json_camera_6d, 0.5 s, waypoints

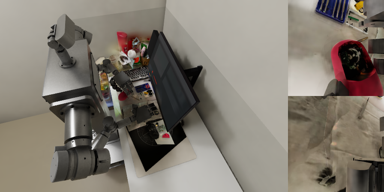R 1 109 1067, -4 4 100, -100 -9 -4, 87, tips -60 -46 148, -84 -142 146, -64 -167 144, -6 -90 64. L -150 -27 1116, -5 63 78, 90 37 -24, 48, tips -57 82 129, -68 144 127, -40 155 127, -11 105 32. Camera 973, 0 -57 -82
{"right": {"position": [0.001, 0.109, 1.067], "rotation": [-0.088, 0.995, -0.040, -0.995, -0.090, -0.042], "gripper": 0.087, "thumb": [-0.060, -0.046, 0.148], "index": [-0.084, -0.142, 0.146], "middle": [-0.064, -0.167, 0.144], "ring": [-0.006, -0.090, 0.064]}, "left": {"position": [-0.150, -0.027, 1.116], "rotation": [0.435, -0.689, 0.580, 0.899, 0.365, -0.240], "gripper": 0.048, "thumb": [-0.057, 0.082, 0.129], "index": [-0.068, 0.144, 0.127], "middle": [-0.040, 0.155, 0.127], "ring": [-0.011, 0.105, 0.032]}}

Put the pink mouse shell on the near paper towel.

{"right": {"position": [-0.007, 0.100, 1.073], "rotation": [-0.088, 0.995, -0.038, -0.995, -0.090, -0.050], "gripper": 0.087, "thumb": [-0.060, -0.046, 0.148], "index": [-0.084, -0.142, 0.146], "middle": [-0.064, -0.167, 0.144], "ring": [-0.006, -0.090, 0.064]}, "left": {"position": [-0.150, -0.027, 1.116], "rotation": [0.434, -0.689, 0.580, 0.900, 0.365, -0.240], "gripper": 0.047, "thumb": [-0.057, 0.082, 0.129], "index": [-0.068, 0.144, 0.127], "middle": [-0.040, 0.155, 0.127], "ring": [-0.011, 0.105, 0.032]}}
